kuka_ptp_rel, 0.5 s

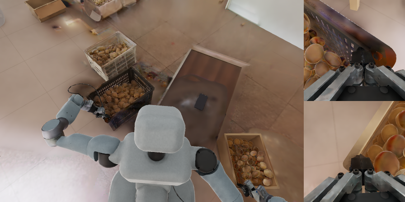R joints -132 50 73 64 18 34 -64, -36 -602 183, 41 34 -85, 64 -77 0, 0. L joints 18 -19 42 -64 -35 -30 76, 372 377 266, -6 -70 -71, -100 10 0, 0. Camera -171 17 1520, 50 2 -86, 7 -100 1

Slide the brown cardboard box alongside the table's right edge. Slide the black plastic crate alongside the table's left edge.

R: PTP_REL {A1 0.17, A2 1.32, A3 0.78, A4 0.93, A5 -0.38, A6 -0.77, A7 -0.09}
L: PTP_REL {A1 -1.04, A2 1.00, A3 2.32, A4 -1.63, A5 -0.57, A6 0.38, A7 -1.87}
